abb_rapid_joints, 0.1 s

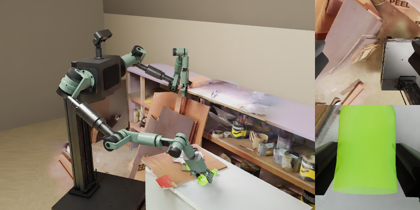R joints 148 -74 -70 -35 28 81 -86, 732 -318 15, 30 40 -87, 94 -28 20, 51. L joints 35 63 -78 -110 -72 141 -67, 411 446 213, 1 0 -100, 2 -100 0, 75. Camera 938 -1615 903, -32 88 -34, 94 34 0
T_ROB_R: MoveAbsJ [148.3,-74.4,-70.1,-34.5,28.2,81.3,-86.3], vmax, fine, tool0;
T_ROB_R: g_MoveTo 50.6;
T_ROB_L: MoveAbsJ [34.8,63.3,-77.6,-110.2,-71.6,141.5,-67.3], vmax, fine, tool0;
T_ROB_L: g_MoveTo 75.4;

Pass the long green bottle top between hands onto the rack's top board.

T_ROB_R: MoveAbsJ [148.7,-74.2,-70.2,-36.6,28.0,83.2,-85.1], vmax, fine, tool0;
T_ROB_R: g_MoveTo 42.4;
